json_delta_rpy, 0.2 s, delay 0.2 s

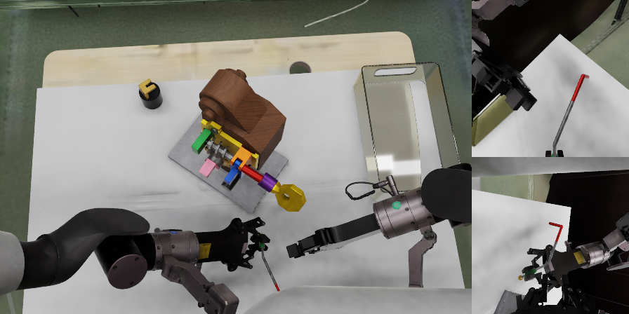R 230 -39 148, -22 87 -44, -8 43 90, 18. L 255 17 74, 13 -85 -52, -76 25 -60, 9. Camera 112 64 964, 32 -1 -95, -3 -100 0

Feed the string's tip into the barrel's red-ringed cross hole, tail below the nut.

{"right": {"position": {"x": 1.8, "y": -3.1, "z": 5.2}, "rotation": {"roll": 1.0, "pitch": -5.2, "yaw": -2.2}, "grip": 0.27}, "left": {"position": {"x": 5.6, "y": 27.9, "z": -0.7}, "rotation": {"roll": 2.1, "pitch": 2.7, "yaw": 0.3}, "grip": 0.00}}
